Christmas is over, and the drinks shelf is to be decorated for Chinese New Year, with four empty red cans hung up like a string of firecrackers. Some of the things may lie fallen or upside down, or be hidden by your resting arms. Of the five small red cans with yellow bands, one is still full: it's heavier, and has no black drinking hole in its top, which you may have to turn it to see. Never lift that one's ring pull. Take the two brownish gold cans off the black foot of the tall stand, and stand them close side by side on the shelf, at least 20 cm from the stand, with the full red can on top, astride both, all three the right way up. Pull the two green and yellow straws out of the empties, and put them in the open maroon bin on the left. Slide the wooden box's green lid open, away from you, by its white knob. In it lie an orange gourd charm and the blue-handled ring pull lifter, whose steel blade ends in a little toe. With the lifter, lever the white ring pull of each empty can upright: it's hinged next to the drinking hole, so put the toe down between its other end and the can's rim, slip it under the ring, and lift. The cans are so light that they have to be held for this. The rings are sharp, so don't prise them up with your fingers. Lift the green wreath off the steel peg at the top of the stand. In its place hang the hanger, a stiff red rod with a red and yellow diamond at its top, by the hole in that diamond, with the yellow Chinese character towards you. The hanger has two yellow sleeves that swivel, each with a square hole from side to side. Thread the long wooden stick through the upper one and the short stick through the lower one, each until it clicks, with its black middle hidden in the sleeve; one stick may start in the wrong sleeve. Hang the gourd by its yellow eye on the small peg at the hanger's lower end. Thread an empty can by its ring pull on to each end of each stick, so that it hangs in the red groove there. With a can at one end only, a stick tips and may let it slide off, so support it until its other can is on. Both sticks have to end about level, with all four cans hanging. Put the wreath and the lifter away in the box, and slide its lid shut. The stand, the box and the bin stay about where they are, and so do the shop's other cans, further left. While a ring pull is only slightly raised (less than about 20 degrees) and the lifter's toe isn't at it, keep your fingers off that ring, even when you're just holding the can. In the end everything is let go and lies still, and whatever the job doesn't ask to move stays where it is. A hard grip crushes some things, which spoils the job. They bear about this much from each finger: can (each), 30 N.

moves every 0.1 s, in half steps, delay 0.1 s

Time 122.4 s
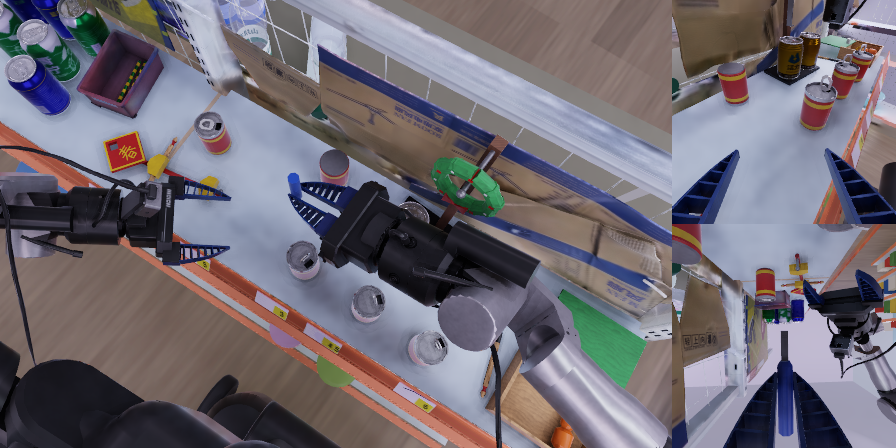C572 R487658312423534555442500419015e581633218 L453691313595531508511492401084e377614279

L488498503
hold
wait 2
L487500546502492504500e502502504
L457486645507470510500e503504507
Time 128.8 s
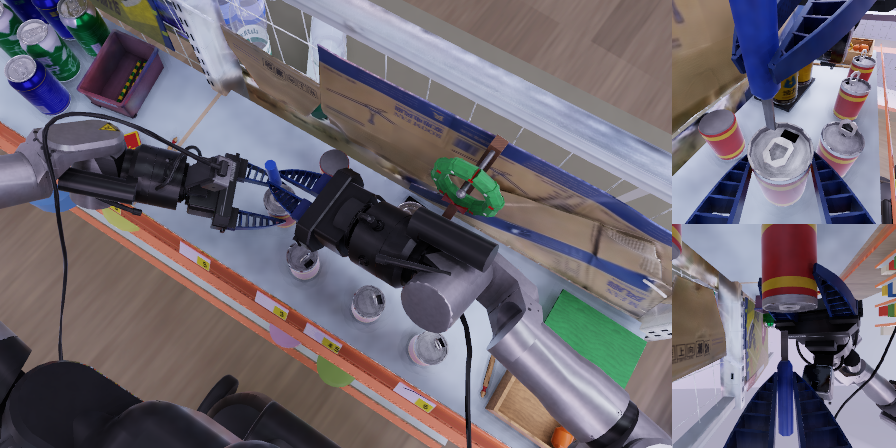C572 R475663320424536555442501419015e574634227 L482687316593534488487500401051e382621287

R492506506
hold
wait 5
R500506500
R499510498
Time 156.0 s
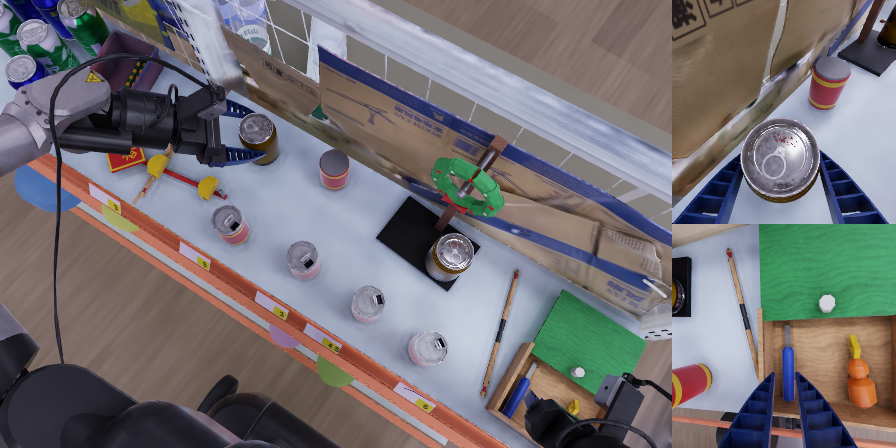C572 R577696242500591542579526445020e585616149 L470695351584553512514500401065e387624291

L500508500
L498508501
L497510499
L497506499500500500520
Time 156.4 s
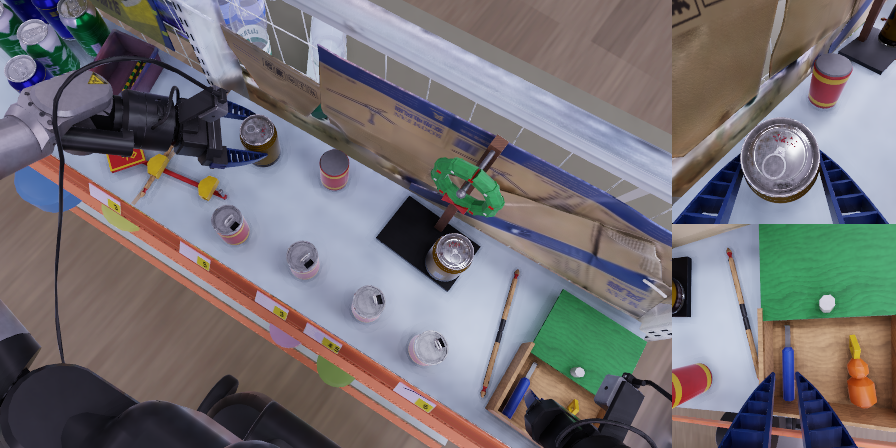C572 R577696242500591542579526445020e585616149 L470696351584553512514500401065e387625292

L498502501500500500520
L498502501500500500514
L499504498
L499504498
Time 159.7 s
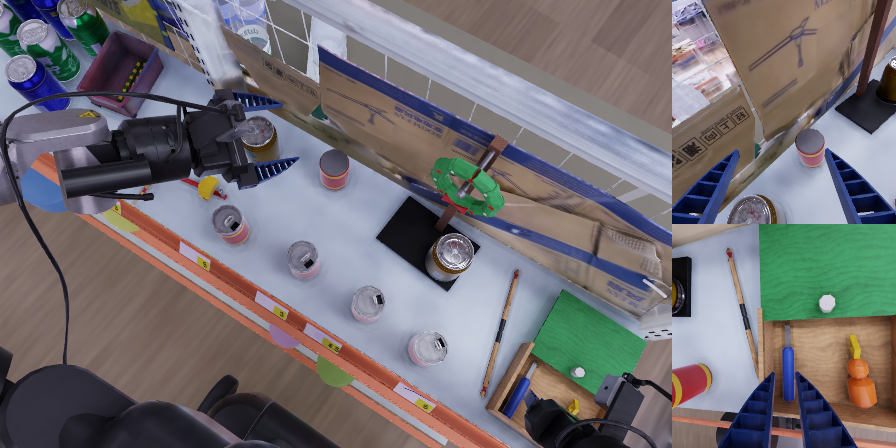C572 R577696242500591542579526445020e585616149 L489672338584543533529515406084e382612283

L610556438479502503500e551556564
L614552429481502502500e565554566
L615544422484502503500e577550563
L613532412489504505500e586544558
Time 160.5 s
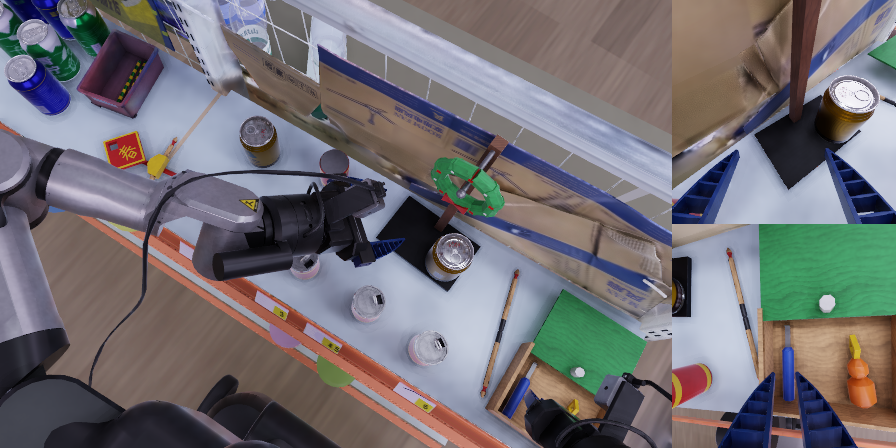C572 R577696242500591542579526445020e585616149 L529688308581553524529499404084e411629304

L557496426e581510516
L545494438e569506509
L533492453e551504504
L520492473e530502503
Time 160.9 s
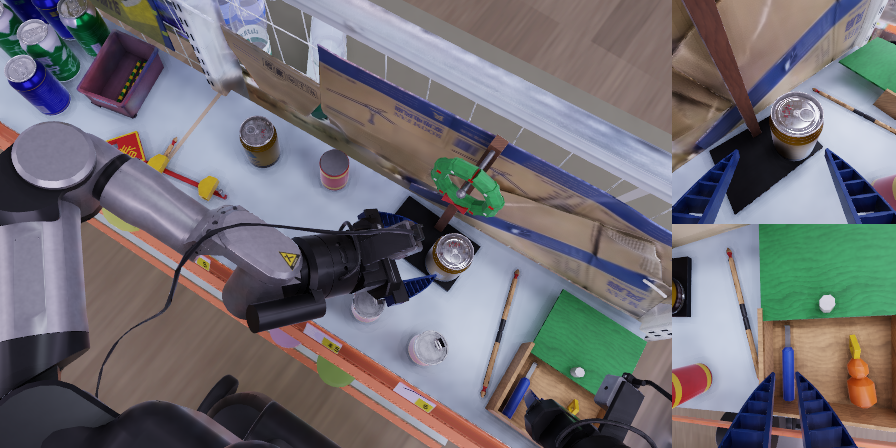C572 R577696242500591542579526445020e585616149 L538687295581553524529499404084e424631306

L508496489e513500500
L503498496
hold
hold
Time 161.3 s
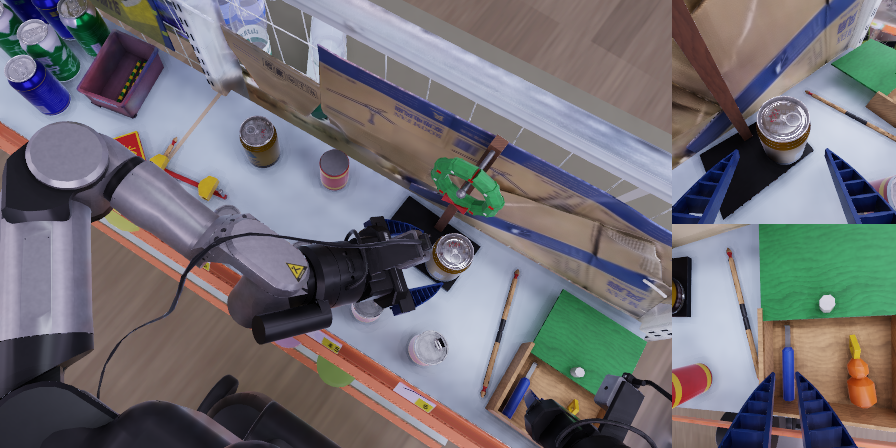C572 R577696242500591542579526445020e585616149 L539687294581553523528499404084e427631306

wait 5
L511506504502500499511
L519512506502500499511
L522518509501500502506
L522518509
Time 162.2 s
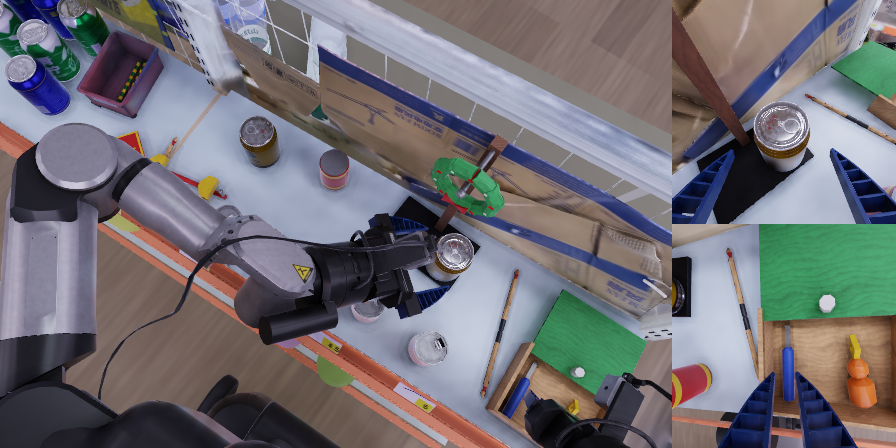C572 R577696242500591542579526445020e585616149 L543688295582553524528500404094e430632306

L521514506
L519514506
L516512506
L514512506
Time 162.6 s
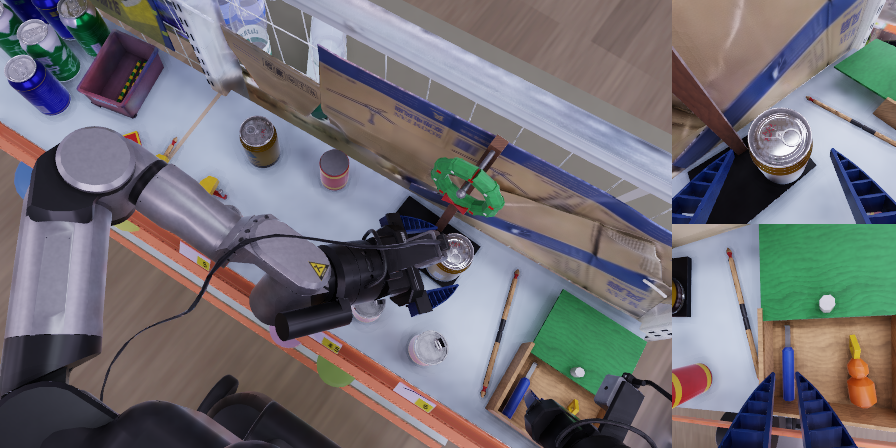C572 R577696242500591542579526445020e585616149 L547691296581553524528500404094e433634306

L513512505
L512512506
L512512506
L510510506
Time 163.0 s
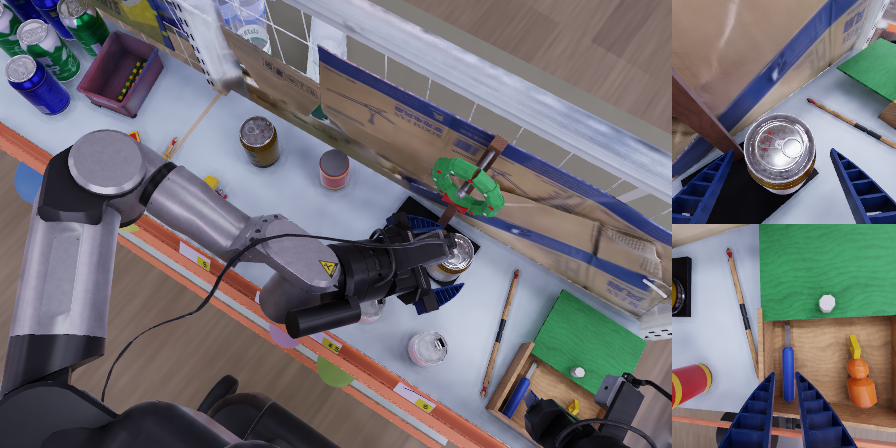C572 R577696242500591542579526445020e585616149 L549693297582553524528500404094e435635306

L509508505
L506508504
L504506503500500500492
L501504502500500500492
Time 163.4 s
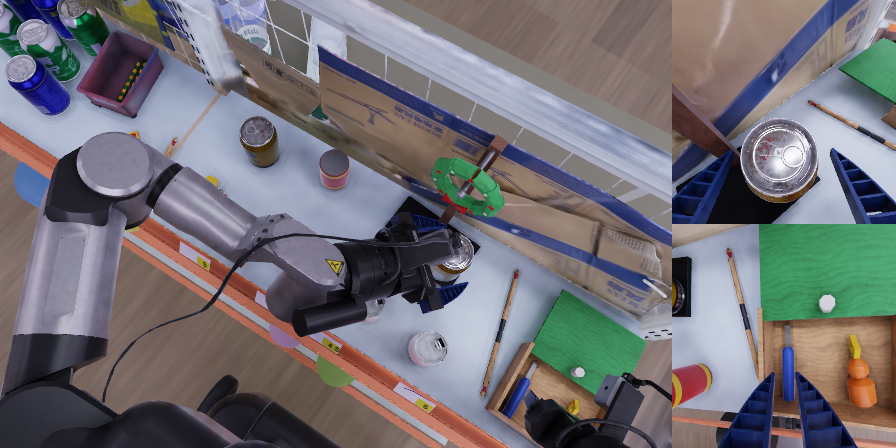C572 R577696242500591542579526445020e585616149 L551694297582553524528500404091e437636306

L499502503500500500484
L498502501500500500484
L499502503500498500484
L499502503500498500484
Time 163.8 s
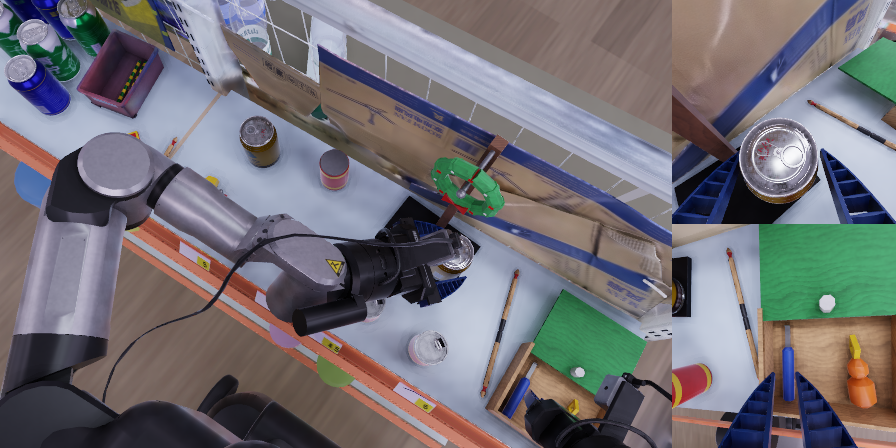C572 R577696242500591542579526445020e585616149 L551694297581553524528500404070e437637306

L500500500500500500484
L500500500500500500484
L500500500500500500492
L500500500500500500492
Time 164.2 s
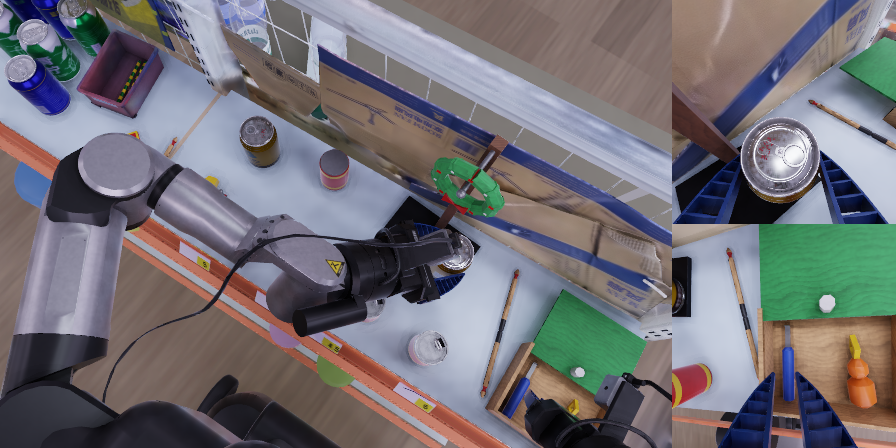C572 R577696242500591542579526445020e585616149 L551694297581553524528500404065e437636306

L500488500500500500492
L500476500
L503464501
L504472500
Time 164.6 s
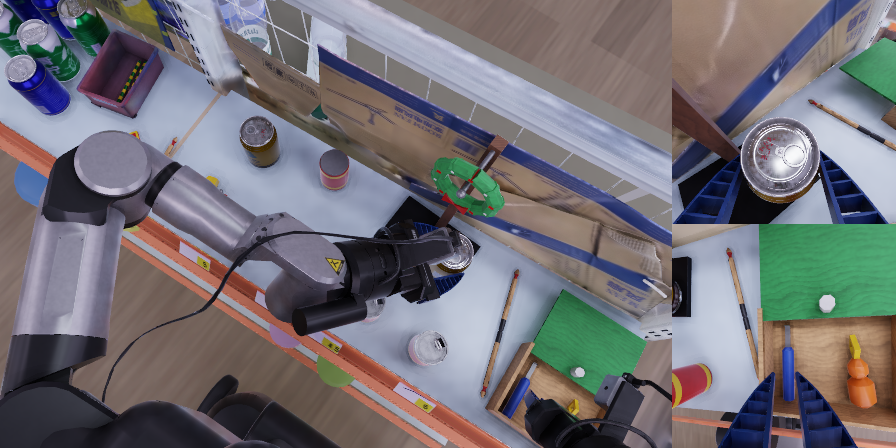C572 R577696242500591542579526445020e585616149 L550691297581554524528500404065e437635306

L503486501
L502494499
L502494499
L502496499
L502494499
L502496499
L502496499
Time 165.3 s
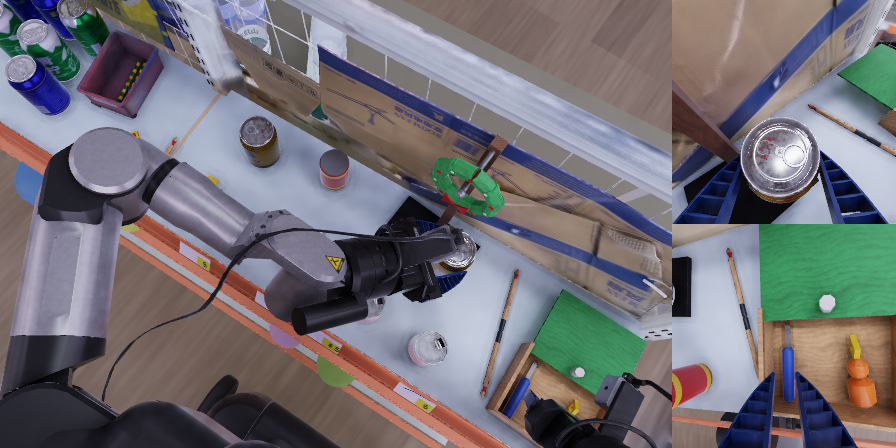C572 R577696242500591542579526445020e585616149 L551690297581553524528500404065e436633306

hold
hold
L495498503e491498500
L482492509499506498490e468492502
L463486516498512496490e436484502
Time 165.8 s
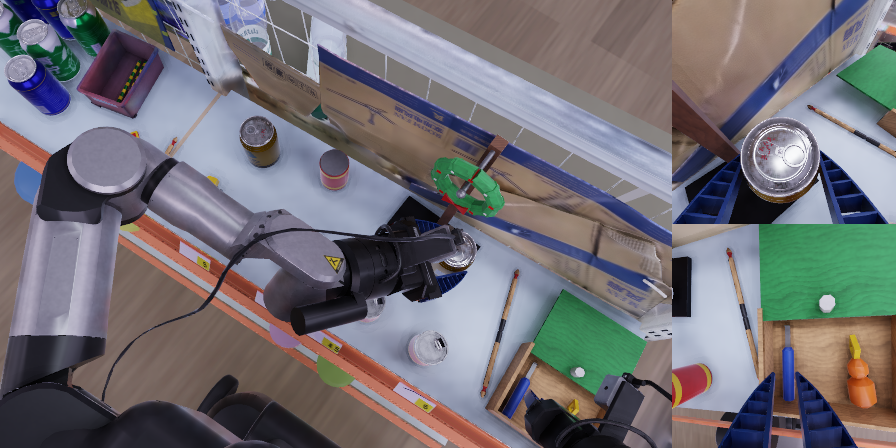C572 R577696242500591542579526445020e585616149 L550688297582552522526500403065e432632306

L442482523500516496490e412476498
L429476519501518493490e398472492
L420472514501518493490e394468483
L419472504501520493490e398468474
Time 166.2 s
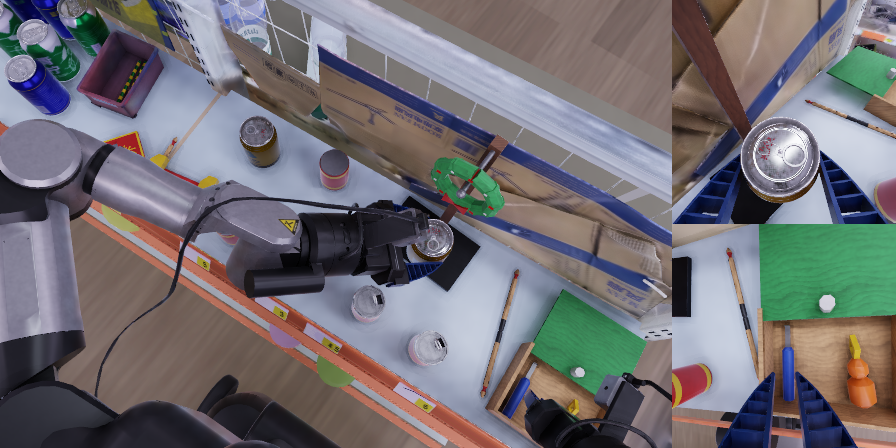C572 R577696242500591542579526445020e585616149 L537683300587548511512500401065e416627305

L426472498501516493490e412468469
L440476496502512495490e433474472
L462486496503508496490e459484480
L484496499e482494491
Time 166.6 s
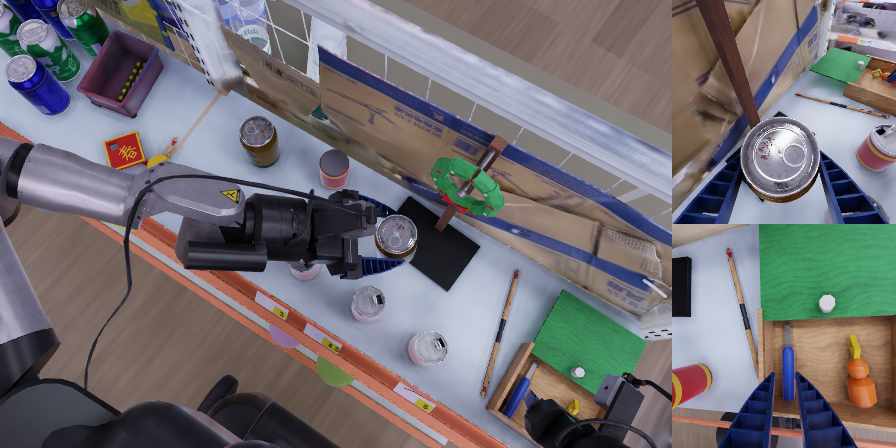C572 R577696242500591542579526445020e585616149 L525677300590543503502502400065e402622300

L495502498
L496504497
L497504499
hold
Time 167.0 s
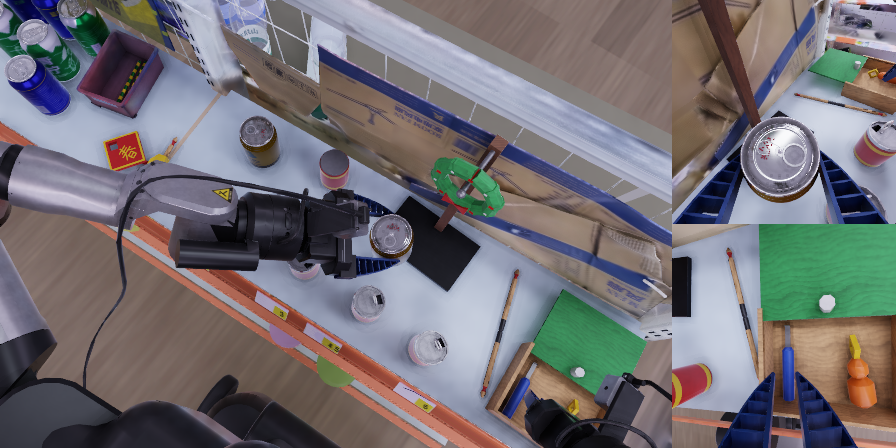C572 R577696242500591542579526445020e585616149 L525677299590543502502502400065e399621299

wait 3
L493500512500498500490e494498496
L474494546499492498490e476490487
L443488592503486496490e453480472
L407484630507480497490e436472455
L373482646509476500490e427464442
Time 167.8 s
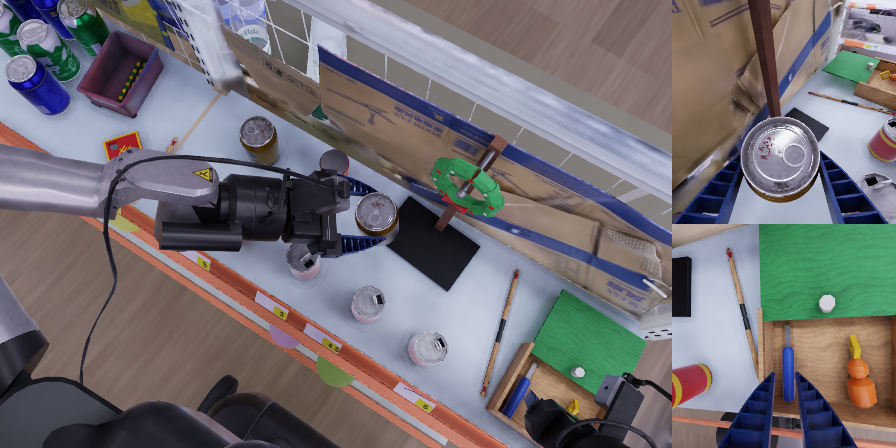C572 R577696242500591542579526445020e585616149 L514675314591541510509503400065e392617293

L342474646510476502490e427454428
L317468631512476506490e432450420
L304466609512478510490e440450413
L309464579509480514490e455452417
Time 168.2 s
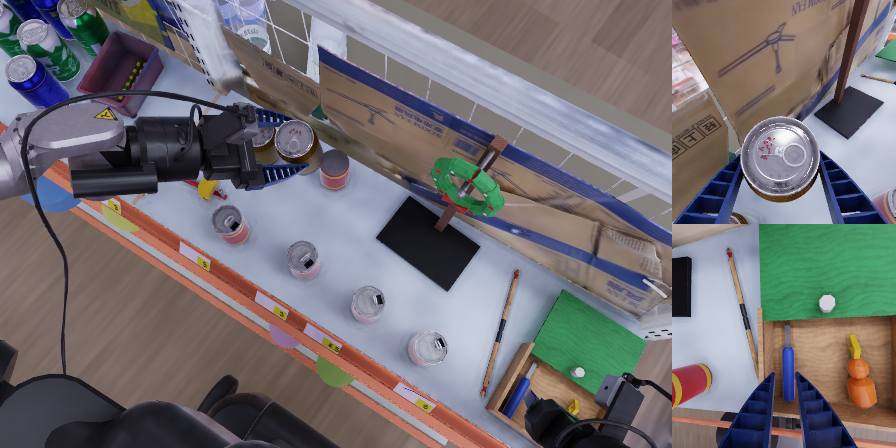C572 R577696242500591542579526445020e585616149 L479668340587542526524511403065e379609279

L330464554508482512490e469456426
L368468531505488511490e480466441
L418480515503492507490e490480465
L466492508e497492486
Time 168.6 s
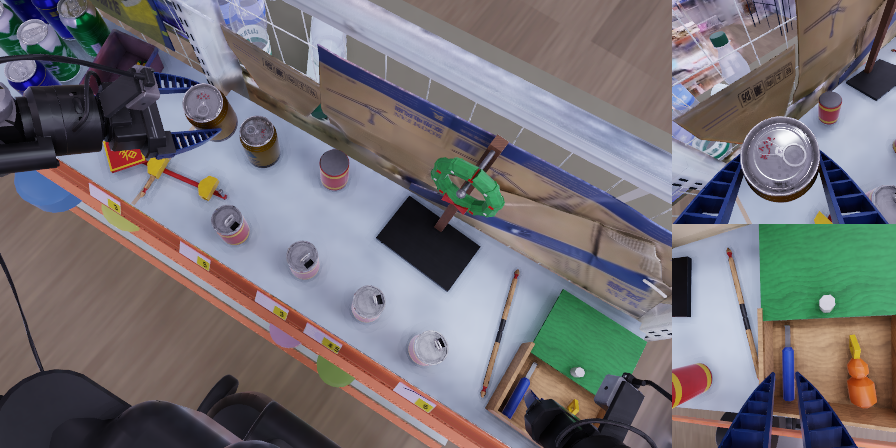C572 R577696242500591542579526445020e585616149 L452662347581547535531517406065e374602268

L494500501
hold
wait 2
L499514507495500498490e503508512
L494556521488500497490e511526541
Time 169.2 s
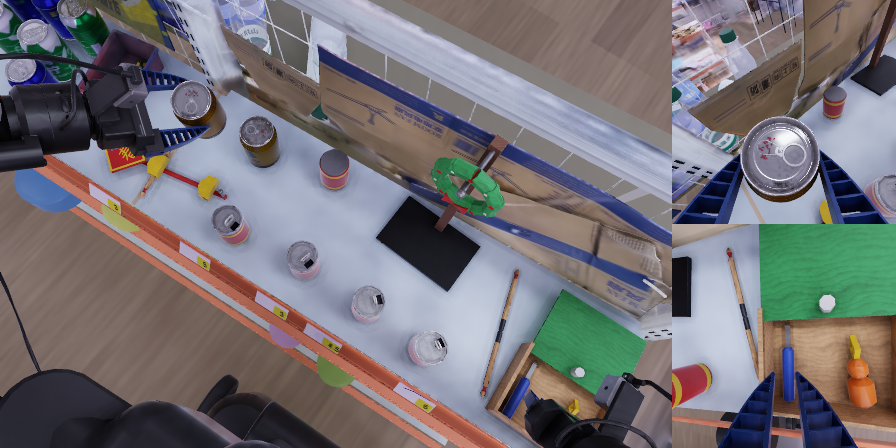C572 R577696242500591542579526445020e585616149 L451663348581548535531516406065e375604269

L490606534479500497490e523548571
L489636532476502501490e534562584
L492632524479504503490e537562576
L495590513486502503490e528544549
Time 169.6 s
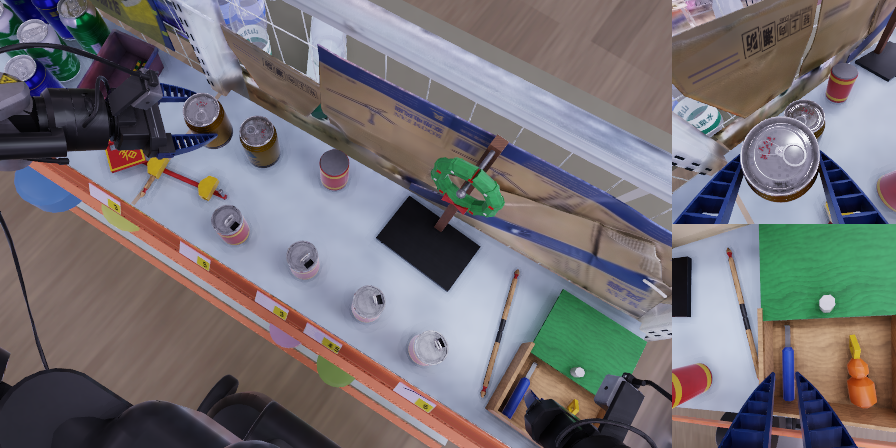C572 R577696242500591542579526445020e585616149 L450686354581552526530502405065e378611280

L498538505494500501490e512518521
L501506502
L503496501
hold
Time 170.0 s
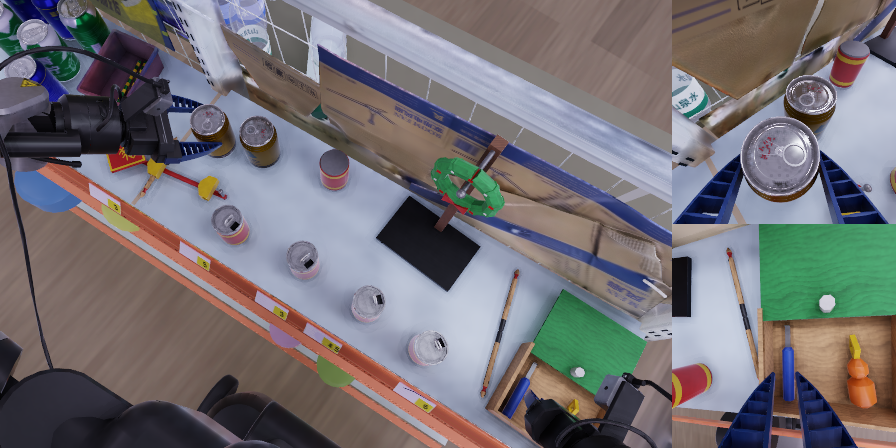C572 R577696242500591542579526445020e585616149 L449692354581553525530500405065e381616284

hold
L504502500
L506506499
L508508498
L505510497
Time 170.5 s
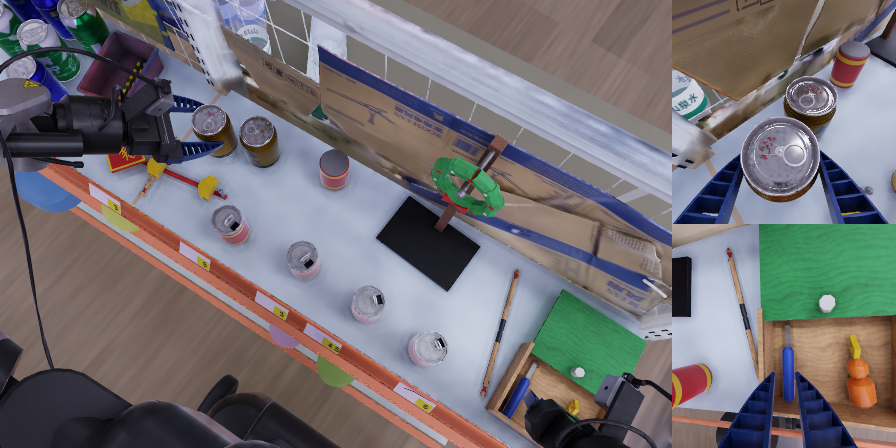C572 R577696242500591542579526445020e585616149 L450692354581553525530500404065e381616285

L504510498
L504510498
L504508500
L504508498
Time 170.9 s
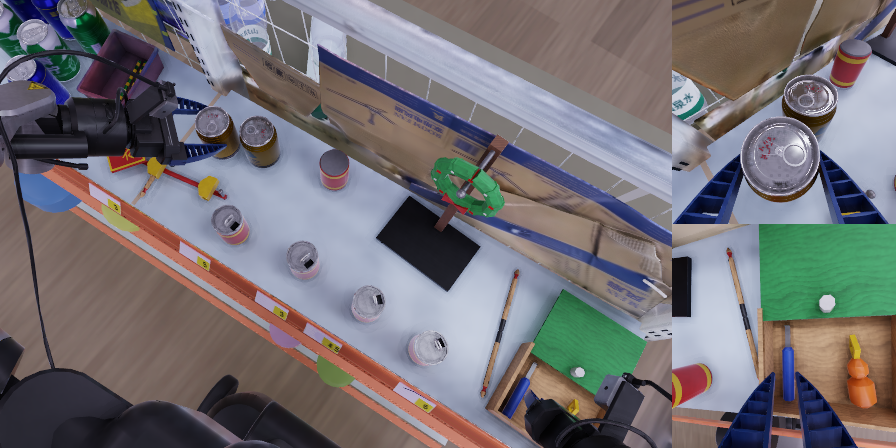C572 R577696242500591542579526445020e585616149 L451693354581553525530500404065e382616285

L504508498
L504508498
L505510497
L504508498
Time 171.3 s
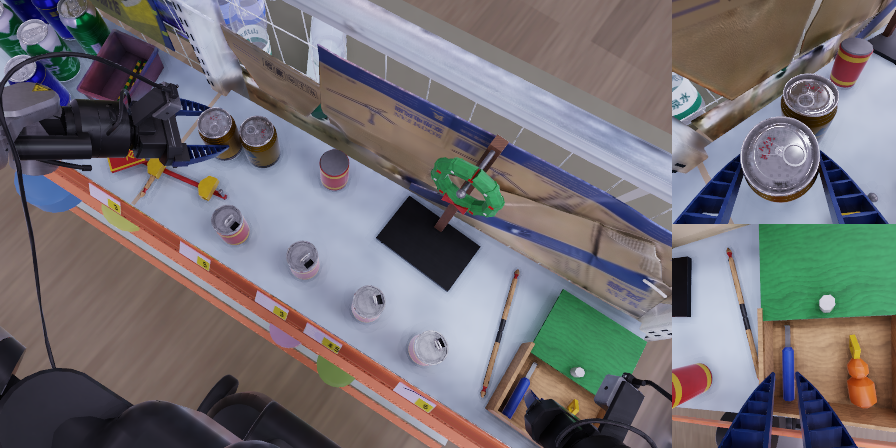C572 R577696242500591542579526445020e585616149 L452695354581553525530500404065e382617286

L504508498
L504508498
L502510499
L502506499498500501520
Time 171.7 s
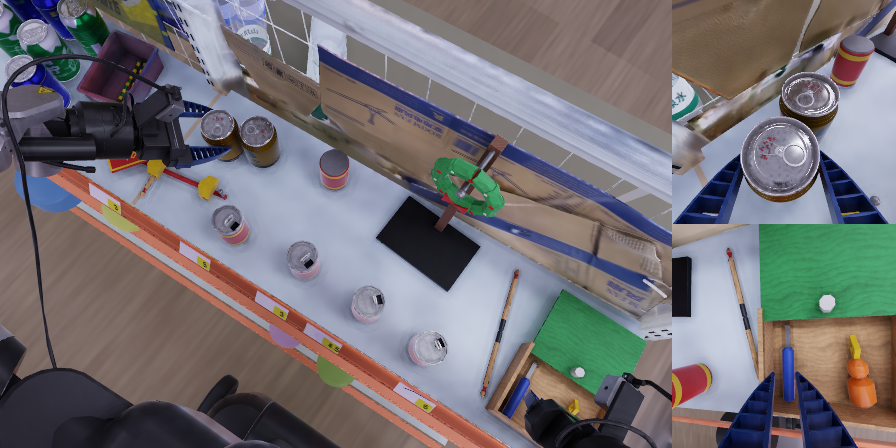C572 R577696242500591542579526445020e585616149 L453696354581553525530500404065e382618286

L500504500498500501520
L498502501501500502515
L497504499
hold
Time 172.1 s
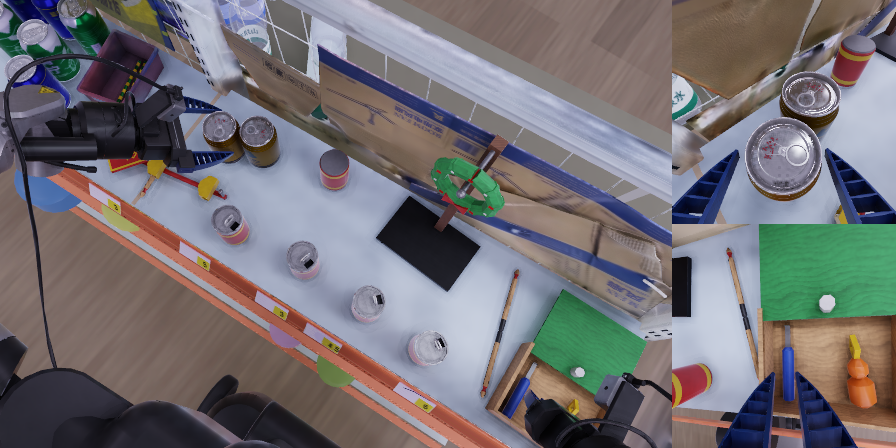C572 R577696242500591542579526445020e585616149 L453696354581553525530500405084e382618286

hold
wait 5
L494496496499498503500e495494494
L483480493499492507500e483476475
L472458489502486513500e470456452
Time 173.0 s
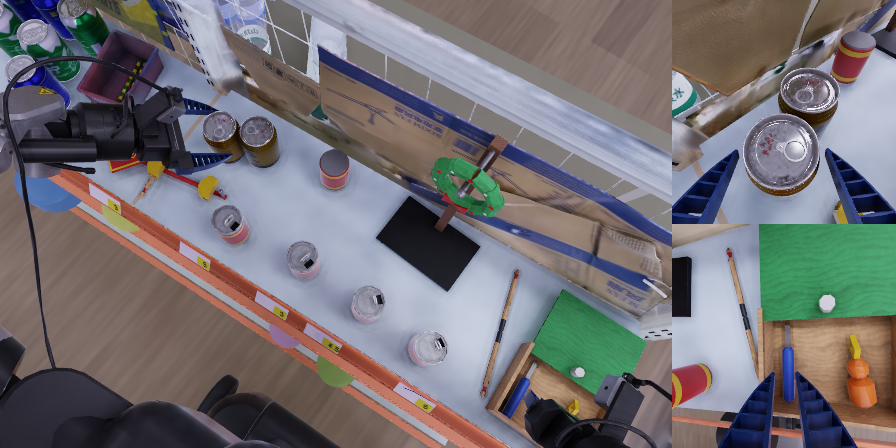C572 R577696242500591542579526445020e585616149 L451695353579556527532500405084e381615283

L468436489510482515500e466442434
L473422491515482513500e467442427
L480426490516486510500e477450434
L489448492512490507500e487468455
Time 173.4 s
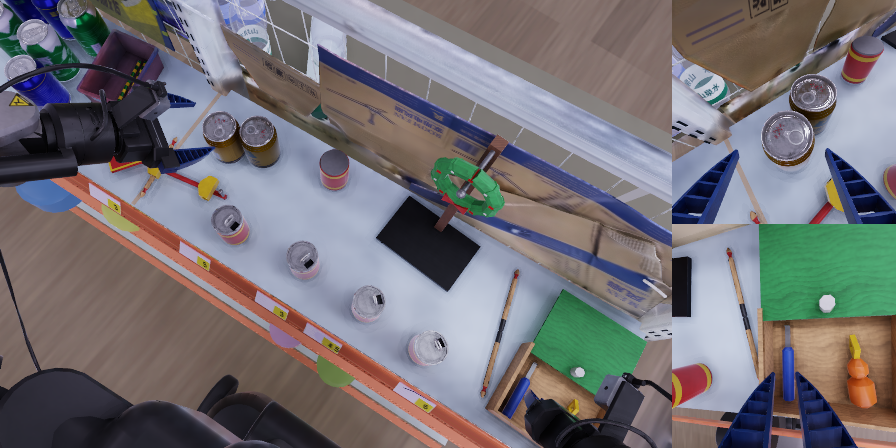C572 R577696242500591542579526445020e585616149 L445682351569560541543511411084e375606273

L498476496505496502500e495486480
L502494499
hold
hold
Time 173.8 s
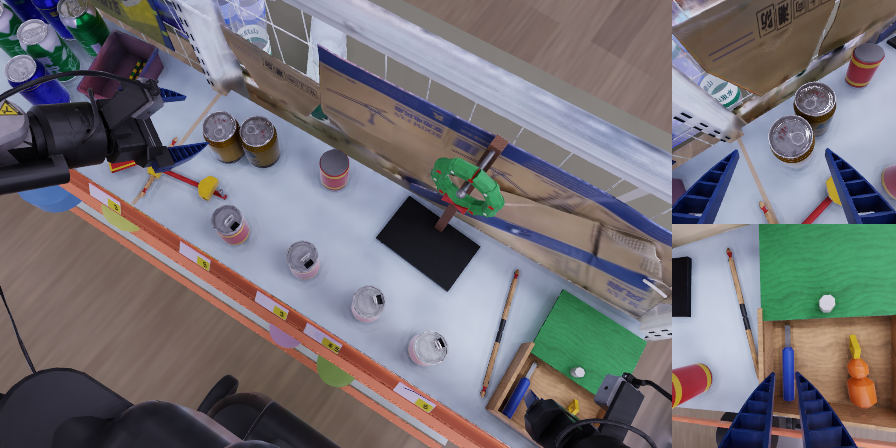C572 R577696242500591542579526445020e585616149 L444679351567560544545514412084e374603269

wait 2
L507500501e502500504
L522500505501498497500e504504509
L543502510502496495500e507510519
L564504509503496492500e510516529
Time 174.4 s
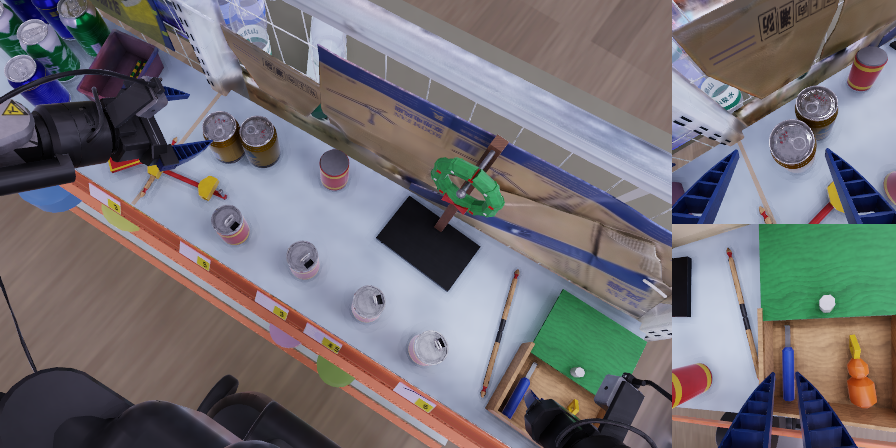C572 R577696242500591542579526445020e585616149 L448679352567558545547514413084e375604271

L580506508501494488500e513522536
L591508505499492489500e517526540
L598506499499490489500e522528545
L599510490499490489500e525532546
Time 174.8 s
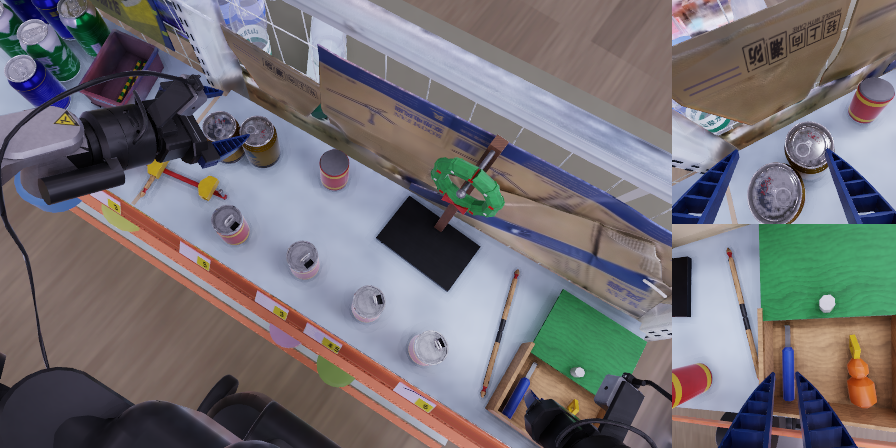C572 R577696242500591542579526445020e585616149 L465681354568553551554511416084e378609278

L598514481495488489500e527534547
L595514472494490492500e532534547
L586516463493490495500e534534543
L577518456492492497500e535532541
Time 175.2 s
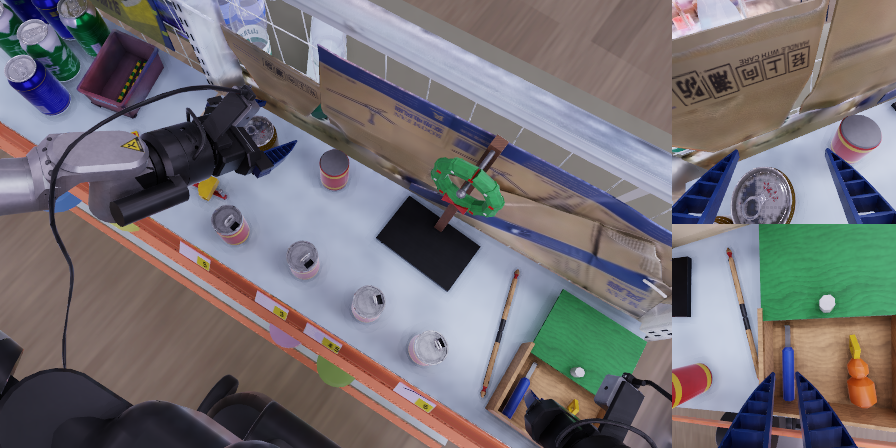C572 R577696242500591542579526445020e585616149 L482685350566552555562505422084e384616287

L568516452490492498500e535530536
L555514453491492500500e533528531
L546512453492496502500e530526525
L534510461495496503500e526520521
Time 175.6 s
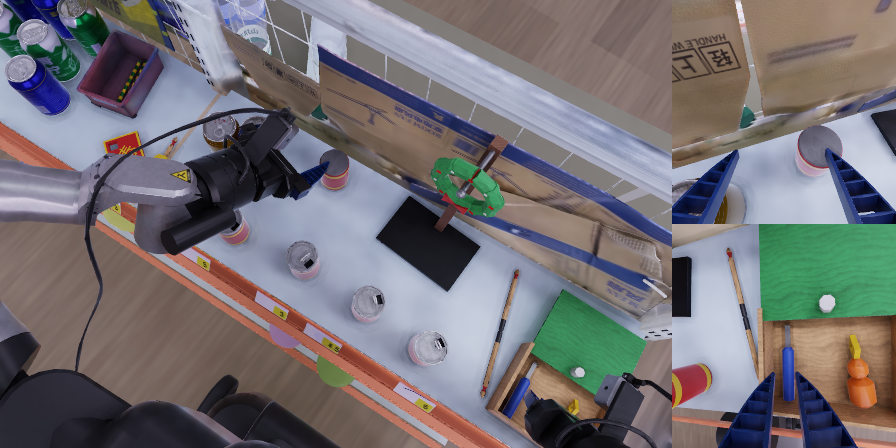C572 R577696242500591542579526445020e585616149 L493688341562555555566501425084e391621294

L523508469e520514515
L515502480498500501500e511508508
L505500493e504504503
hold
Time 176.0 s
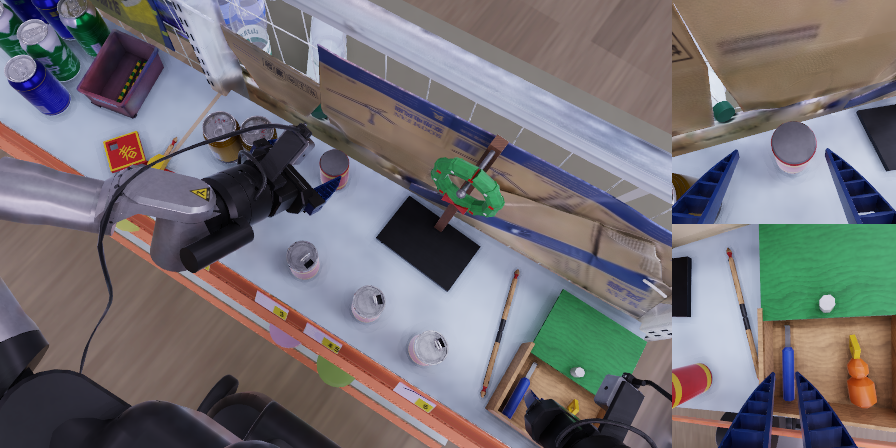C572 R577696242500591542579526445020e585616149 L496689337561557555567500426084e394624296

hold
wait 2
L513524505e516520510
L540570514e544556527
L544586512e552566528
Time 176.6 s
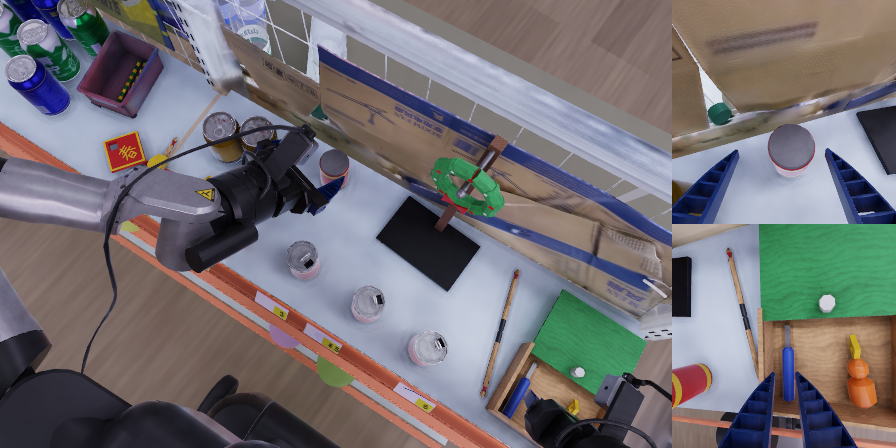C572 R577696242500591542579526445020e585616149 L500695339561556556567500426084e396627298

L521554503e528538513
L503514501
hold
hold
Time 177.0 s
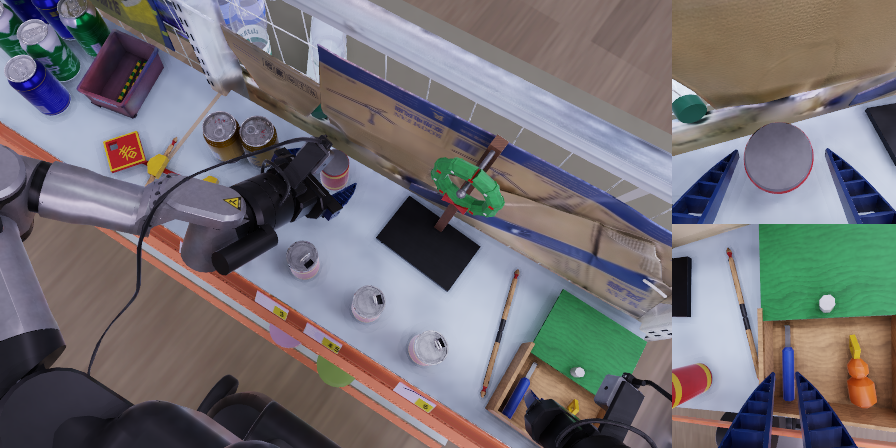C572 R577696242500591542579526445020e585616149 L503701339561557555567500426084e401633300

hold
L501500502500500500493
L501500502500500500493
L498500501500500500486
L500500500500500500486
L500500500500500500486
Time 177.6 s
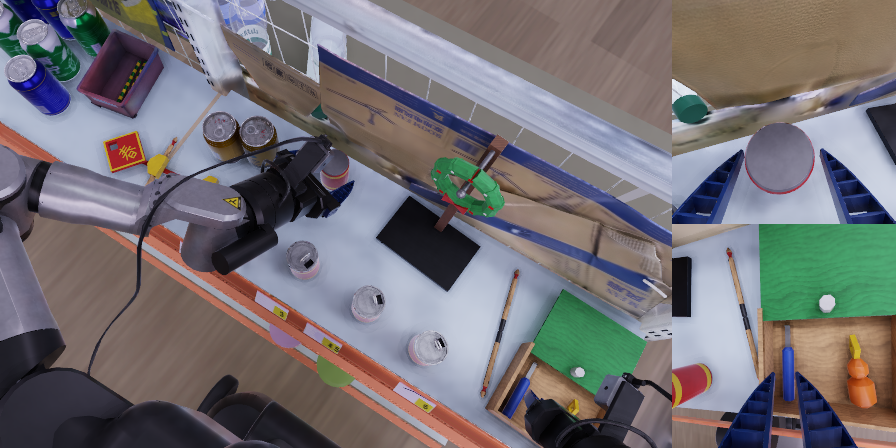C572 R577696242500591542579526445020e585616149 L503701339561557555567500426068e401633300

L500500500500500500486
L500500500500500500486
L500500500500500500486
L500500500500500500486
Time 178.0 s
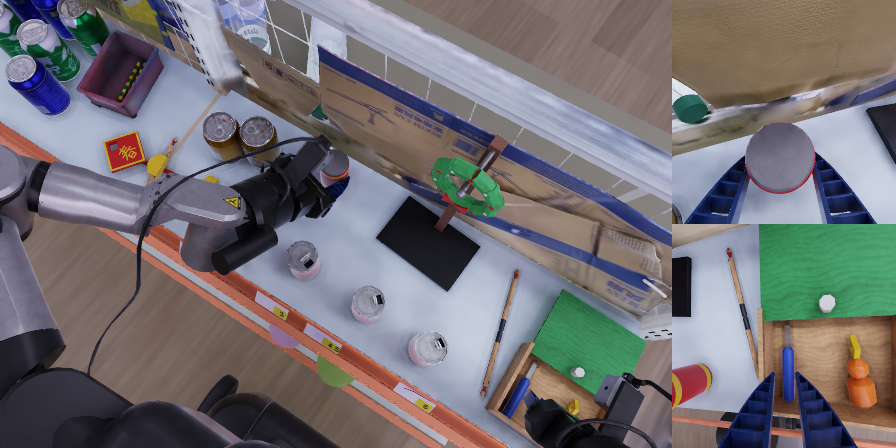C572 R577696242500591542579526445020e585616149 L503701339561557555567500426052e401633300

L500500500500500500486
L500500500500500500493
L500500500500500500493
L500488500500500500493
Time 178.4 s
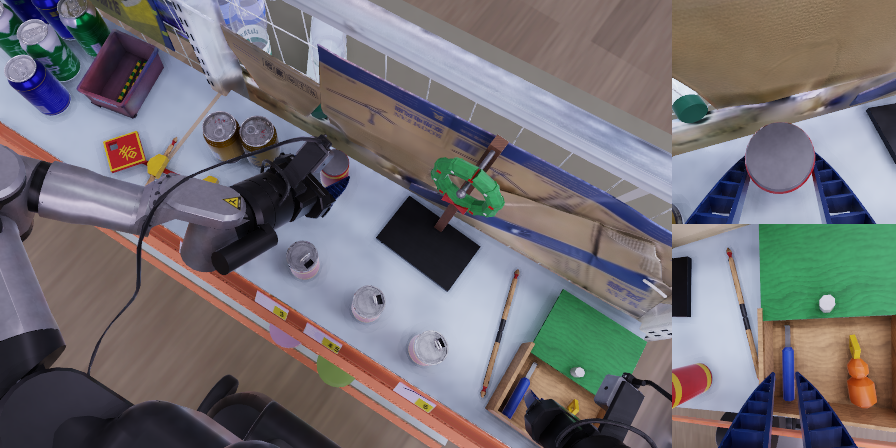C572 R577696242500591542579526445020e585616149 L503701339561557555567500426052e401633300

L500476500
L501466502
L504476503
L504488503
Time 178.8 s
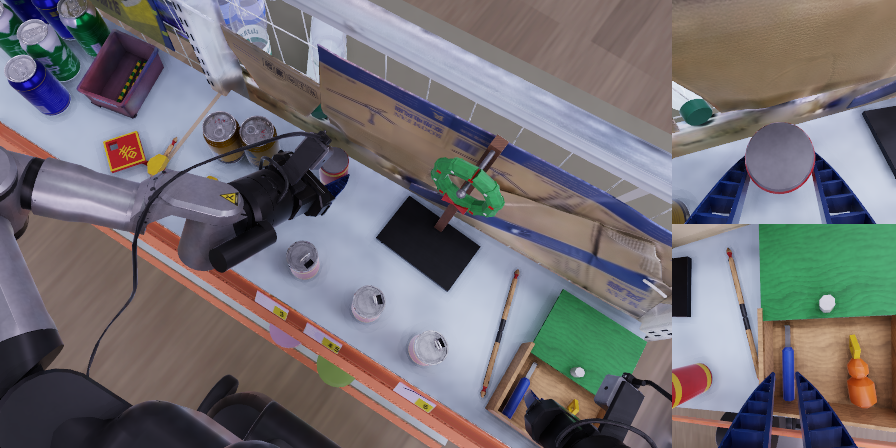C572 R577696242500591542579526445020e585616149 L503697339561557555567500426052e401631300

L501496502
L500496500
L501496502
L503496501
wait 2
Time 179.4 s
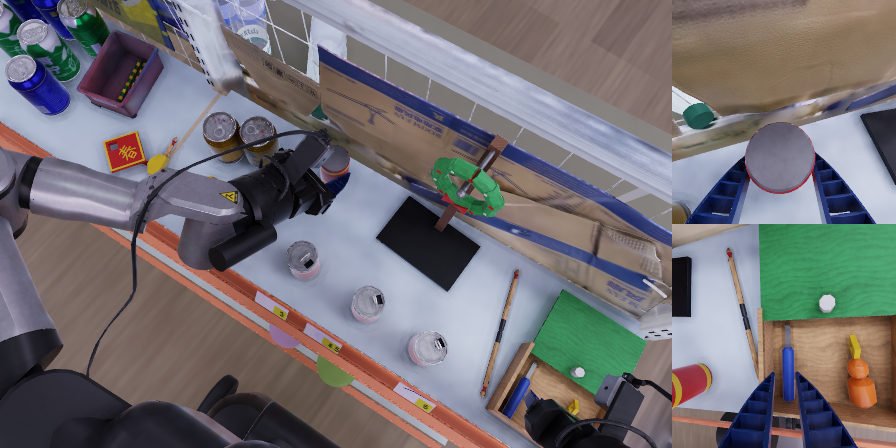C572 R577696242500591542579526445020e585616149 L503697339561557555567500426052e401630300

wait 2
L498500501496496497490e500500500
L496498506488486493490e500502500
L494496510475474485490e503504501
L492496511464462480490e505506502
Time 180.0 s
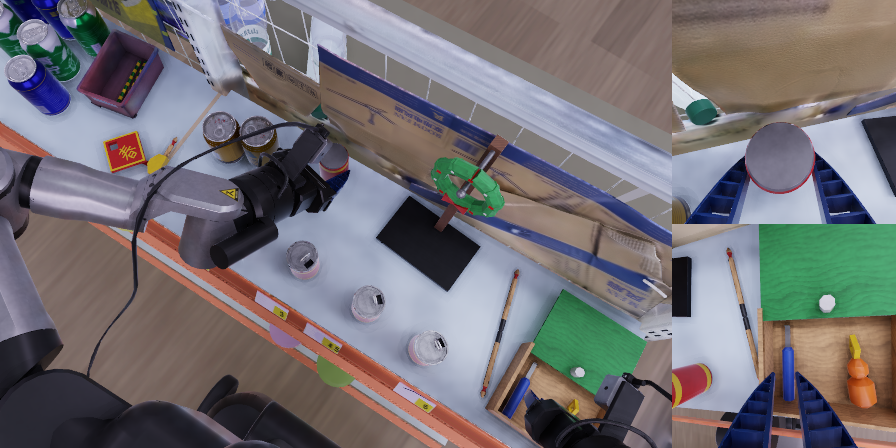C572 R577696242500591542579526445020e585616149 L502696340558559556574489434052e401631300

L490496507456452477490e506508504
L491496500448444472490e508510503
L491496491443442470490e508510503
L490498480440442472490e505510502
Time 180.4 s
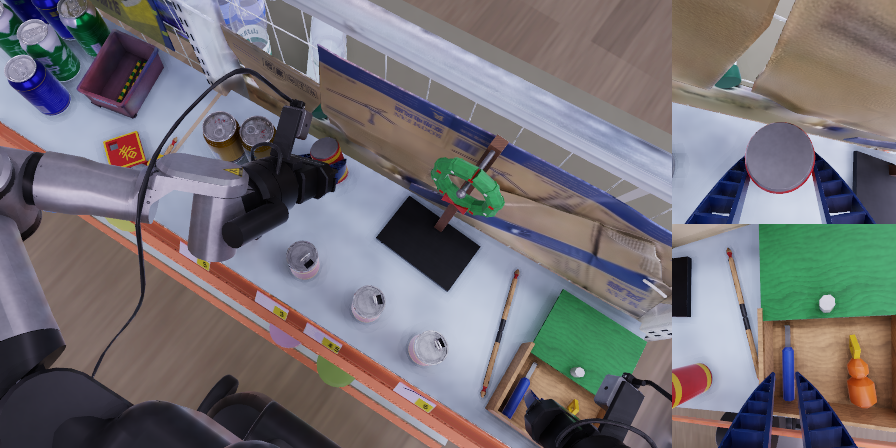C572 R577696242500591542579526445020e585616149 L500696340549570552587456477052e402632301

L494494470439442474490e505510502
L498494459439444476490e508512503
L500490453443450479490e505510502
L499488452447456483490e503510501
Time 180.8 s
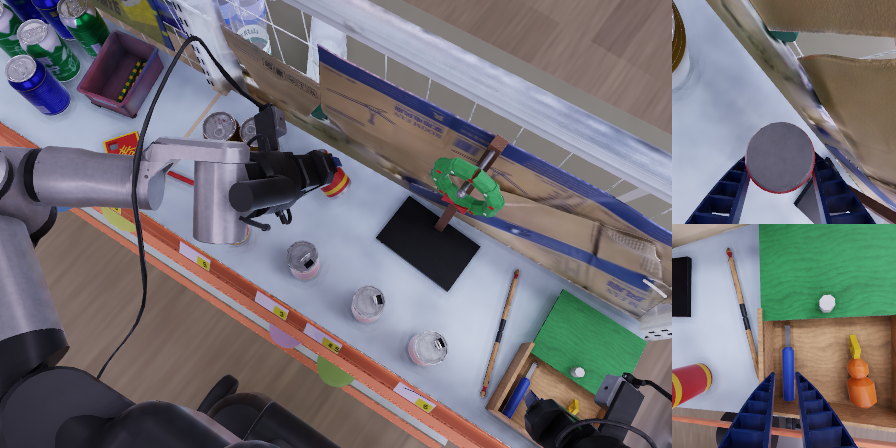C572 R577696242500591542579526445020e585616149 L499695332543582537576444534052e403634301

L501486455455464486490e502508499
L502488463468474489490e500506500
L500494478482486495490e500504500
L500500491493496499490e500502500
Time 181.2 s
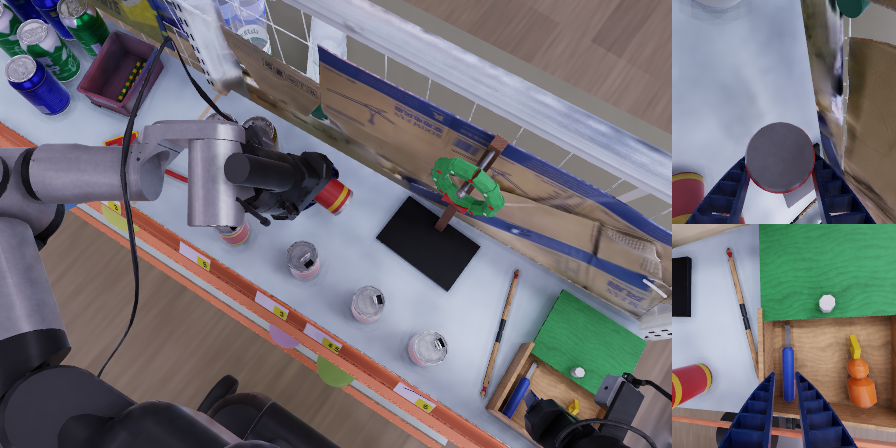C572 R577696242500591542579526445020e585616149 L499692325543586526563451560052e403635301

hold
hold
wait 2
L498510496488492497490e499508498
L494528492460470491490e496528495
